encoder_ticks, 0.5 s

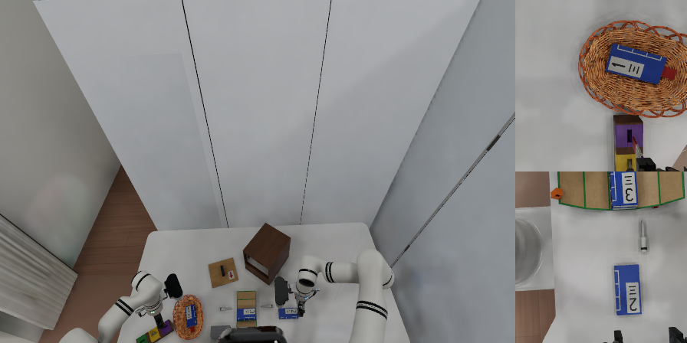R joints 74 68 -168 -98 89 54 -20, 288 -180 121, 1 1 -100, 100 -1 1, 54. L joints -26 -72 114 95 118 96 208, 254 377 118, -8 14 -99, -87 -50 0, 2. Camera -48 -35 1271, 69 -1 -72, -4 -100 -3
2888,2826,137,935,3065,2668,1825,54,1757,1228,3344,3128,3390,3137,4418,2

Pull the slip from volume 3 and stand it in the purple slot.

2826,2860,210,950,3011,2735,1821,55,1762,1214,3356,3109,3406,3118,4428,0
